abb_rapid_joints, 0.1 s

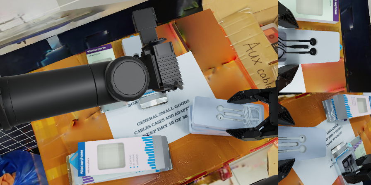R joints 5 -130 41 -143 -64 -13 8, 272 -214 69, 26 59 -76, 91 -42 -1, 72. L joints -91 16 -106 -103 148 -4 76, 469 -47 38, 43 1 -90, 1 -100 -1, 79. Camera 164 54 698, 34 -10 -94, -28 -96 0
T_ROB_R: MoveAbsJ [5.5,-129.6,41.2,-143.4,-63.8,-13.4,7.5], vmax, fine, tool0;
T_ROB_R: g_MoveTo 71.6;
T_ROB_L: MoveAbsJ [-90.8,16.1,-106.0,-102.7,147.5,-4.2,75.6], vmax, fine, tool0;
T_ROB_L: g_MoveTo 79.0;

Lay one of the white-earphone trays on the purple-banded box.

T_ROB_R: MoveAbsJ [5.4,-129.9,41.5,-143.5,-63.7,-13.5,7.5], vmax, fine, tool0;
T_ROB_R: g_MoveTo 31.2;
T_ROB_L: MoveAbsJ [-91.6,16.4,-105.4,-103.3,148.3,-3.8,75.9], vmax, fine, tool0;
T_ROB_L: g_MoveTo 87.2;
